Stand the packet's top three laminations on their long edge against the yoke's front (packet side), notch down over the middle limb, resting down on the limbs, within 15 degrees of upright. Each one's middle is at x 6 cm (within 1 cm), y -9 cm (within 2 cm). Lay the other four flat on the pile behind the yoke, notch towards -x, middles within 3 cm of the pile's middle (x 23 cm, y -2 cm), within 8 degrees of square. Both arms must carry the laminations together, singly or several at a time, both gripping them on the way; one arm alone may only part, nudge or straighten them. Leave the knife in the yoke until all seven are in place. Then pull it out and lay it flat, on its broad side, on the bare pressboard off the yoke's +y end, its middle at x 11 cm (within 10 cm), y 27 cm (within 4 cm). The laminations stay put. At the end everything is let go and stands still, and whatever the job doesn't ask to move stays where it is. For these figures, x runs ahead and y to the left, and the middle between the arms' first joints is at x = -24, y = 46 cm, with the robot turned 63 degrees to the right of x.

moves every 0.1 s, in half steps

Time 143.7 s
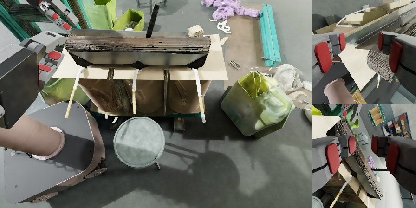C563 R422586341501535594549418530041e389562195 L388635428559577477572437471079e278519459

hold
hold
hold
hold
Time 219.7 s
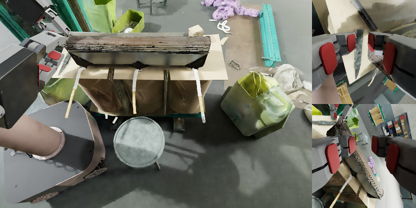C563 R422586341501535594549418530041e389562195 L386644408554580474582443494029e299563383

L495482502e486502507
L494480504e485504508
L491462514
L494444522
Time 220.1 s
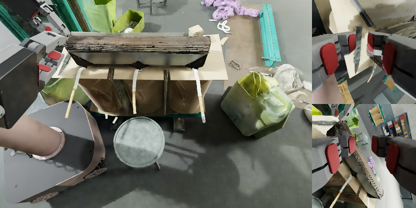C563 R422586341501535594549418530041e389562195 L383639408553581473583444494031e297563385

L499432530
L499426535
L498434532
L499446526e539492521
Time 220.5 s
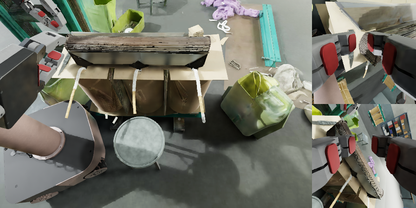C563 R422586341501535594549418530041e389562195 L383623415553581474582444494031e302563392

L502472514e529494505
L505492504
hold
hold
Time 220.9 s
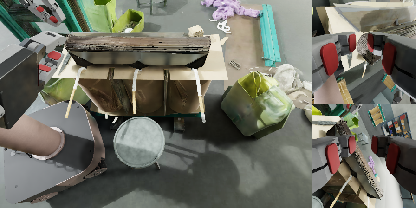C563 R422586341501535594549418530041e389562195 L384620417554580475582443494030e305562393

hold
hold
hold
hold
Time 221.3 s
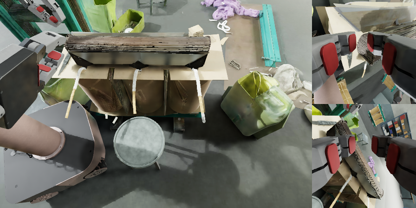C563 R422586341501535594549418530041e389562195 L384620417554580475582443494031e305562393

hold
hold
hold
L500500500500500500505
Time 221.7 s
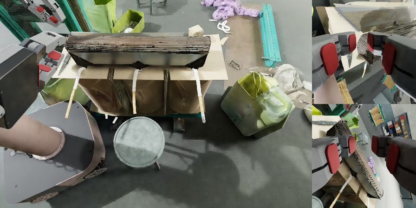C563 R422586341501535594549418530041e389562195 L384620417554580475582443494031e305562393

hold
hold
hold
hold
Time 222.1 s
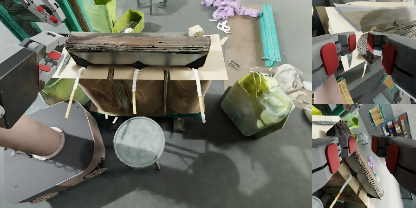C563 R422586341501535594549418530041e389562195 L384620417554580475582443494029e305562393

hold
hold
L500500500500500500505
hold
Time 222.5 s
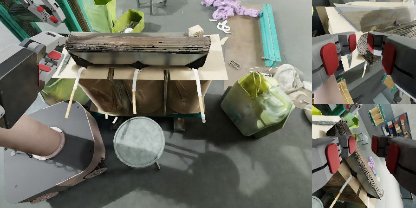C563 R422586341501535594549418530041e389562195 L384620417554580475582443494030e305562393

hold
hold
L500500500500500500505
hold
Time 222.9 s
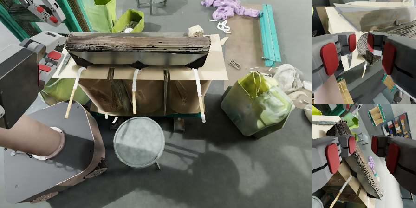C563 R422586341501535594549418530041e389562195 L384620417554580475582443494031e305562393

hold
hold
L500500500500500500505
hold
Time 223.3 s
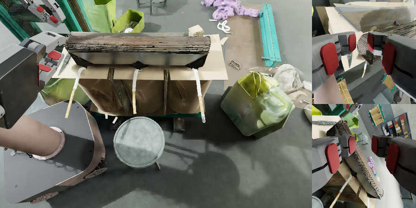C563 R422586341501535594549418530041e389562195 L383620417554580475582443494031e305562393

hold
hold
hold
hold
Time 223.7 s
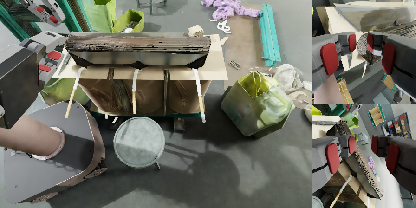C563 R422586341501535594549418530041e389562195 L383620417554580475582443494030e305562393

hold
hold
hold
hold
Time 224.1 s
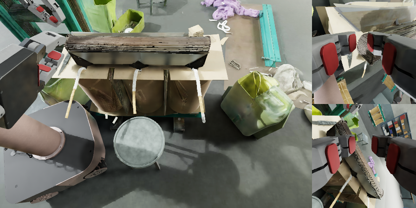C563 R422586341501535594549418530041e389562195 L383620417554580475582443494030e305562393

hold
hold
hold
hold
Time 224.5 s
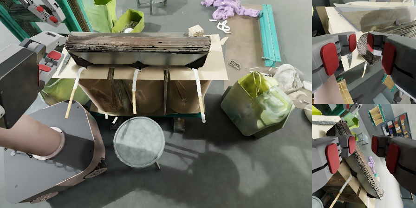C563 R422586341501535594549418530041e389562195 L383620417554580475582443494030e305562393

hold
hold
hold
hold
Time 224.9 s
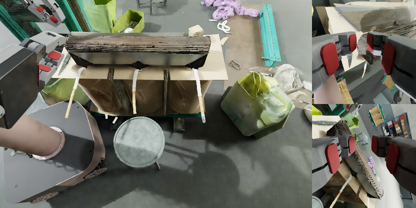C563 R422586341501535594549418530041e389562195 L383620417554580475582443494026e305562393

hold
hold
hold
hold
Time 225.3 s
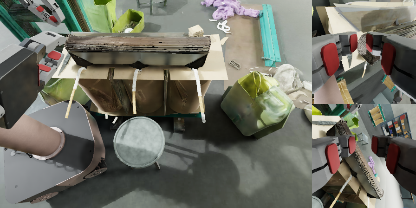C563 R422586341501535594549418530041e389562195 L383620417554580475582443494025e305562393

hold
hold
hold
hold
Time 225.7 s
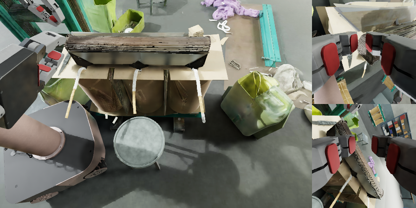C563 R422586341501535594549418530041e389562195 L383620417554580475582443494027e305562393

hold
hold
hold
hold
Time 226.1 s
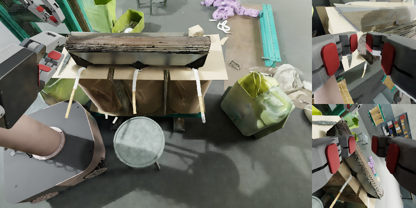C563 R422586341501535594549418530041e389562195 L383620417554580475582443494026e305562393

hold
hold
hold
hold
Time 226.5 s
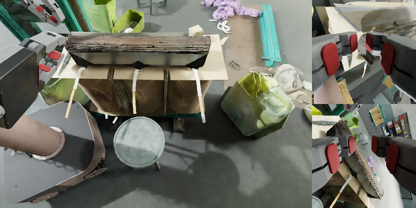C563 R422586341501535594549418530041e389562195 L383620417554580475582443494026e305562393

hold
hold
hold
hold
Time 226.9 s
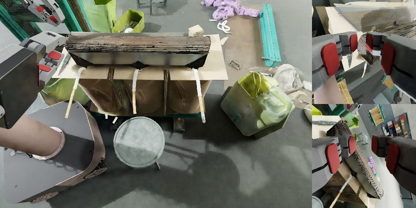C563 R422586341501535594549418530041e389562195 L383620417554580475582443494026e305562393

hold
hold
hold
hold
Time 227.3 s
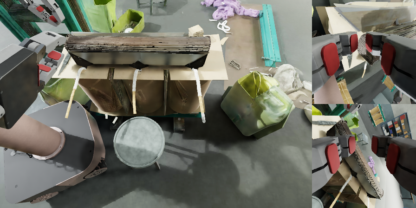C563 R422586341501535594549418530041e389562195 L383620417554580475582443494027e305562393

hold
hold
hold
hold
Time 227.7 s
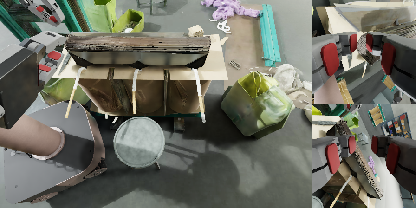C563 R422586341501535594549418530041e389562195 L383620417554580475582443494025e305562393

hold
hold
hold
hold
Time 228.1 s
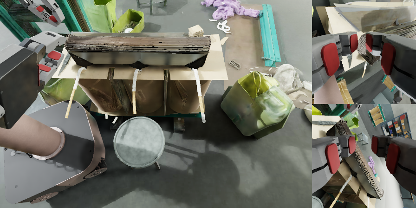C563 R422586341501535594549418530041e389562195 L383620417554580475582443494027e305562393

hold
hold
hold
hold
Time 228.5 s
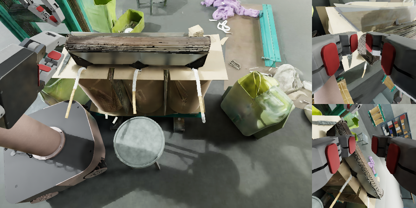C563 R422586341501535594549418530041e389562195 L383620417554580475582443494024e305562393

L500500500500500500505
hold
hold
hold
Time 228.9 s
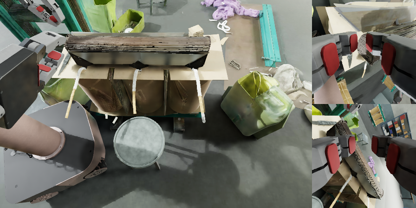C563 R422586341501535594549418530041e389562195 L383620417554580475582443494028e305562393

hold
hold
hold
hold
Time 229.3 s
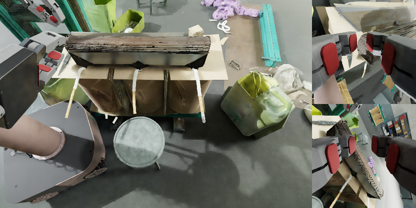C563 R422586341501535594549418530041e389562195 L383620417554580475582443494027e305562393

hold
hold
hold
hold
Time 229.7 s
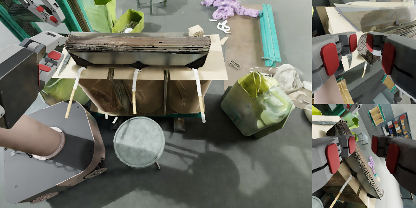C563 R422586341501535594549418530041e389562195 L383620417554580475582443494029e305562393

hold
hold
hold
hold
